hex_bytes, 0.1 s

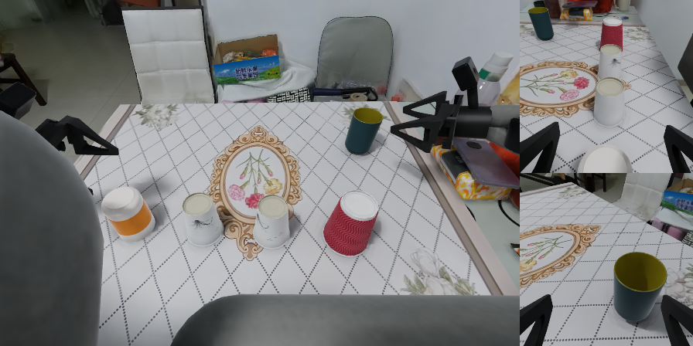R 295 303 448, -77 32 55, 59 2 81, 89. L -251 281 282, 95 32 -3, -3 0 -100, 87. Base. Camera 452, 0 72 70, 100 0 0

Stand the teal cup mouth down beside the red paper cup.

7EC83E81B7B97F4813000800800800800800800063800800800
